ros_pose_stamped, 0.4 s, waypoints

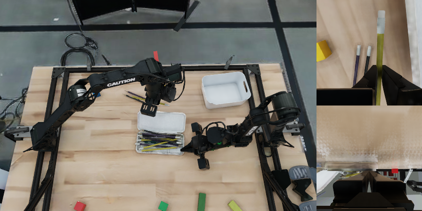R -35 -107 22, -8 87 -49, -100 -9 0, 0. L 157 9 92, 0 -4 -100, -96 29 -1, 5. Camera -302 -3 1035, 42 0 -91, -2 -100 -1
right_pose: {position: {x: -0.0352, y: -0.1069, z: 0.0220}, orientation: {x: -0.637, y: 0.580, z: 0.374, w: 0.342}}
right_gripper: {position: 0.0000}
left_pose: {position: {x: 0.1573, y: 0.0086, z: 0.0923}, orientation: {x: 0.595, y: -0.803, z: 0.015, w: 0.011}}
left_gripper: {position: 0.0054}

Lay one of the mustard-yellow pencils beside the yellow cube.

right_pose: {position: {x: -0.0352, y: -0.1105, z: 0.0176}, orientation: {x: -0.644, y: 0.587, z: 0.362, w: 0.331}}
left_pose: {position: {x: 0.2265, y: 0.0329, z: 0.0546}, orientation: {x: 0.535, y: -0.845, z: -0.003, w: -0.003}}
left_gripper: {position: 0.0000}
